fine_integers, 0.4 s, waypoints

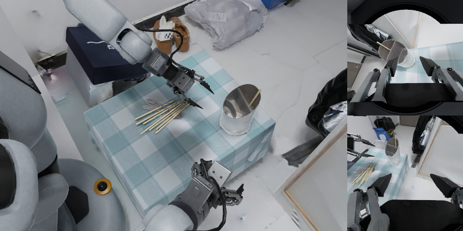R 414 -341 259, 78 19 -60, 24 -97 1, 98. L 556 -93 183, 45 -69 -57, -86 -14 -50, 61. Camera 128 -492 1042, 30 41 -86, 81 -59 0
41405,-34082,25862,-26997,-3342,-13596,9840,55565,-9270,18261,18037,-19408,13655,6133

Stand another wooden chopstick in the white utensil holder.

41405,-34082,25862,-26997,-3342,-13596,9840,47712,-4761,15261,14047,-25365,10345,6169
